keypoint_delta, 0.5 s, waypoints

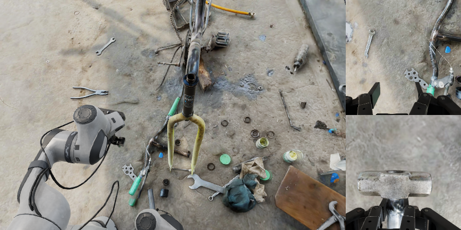R -88 1196 -49, 0 100 -1, -98 0 -20, 28. L -263 991 262, 0 100 1, 98 0 -20, 61. Camera 1253, 0 93 37, 100 0 0

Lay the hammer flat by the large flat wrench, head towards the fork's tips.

R511490517476500492529500512 L500500500504500499496500501
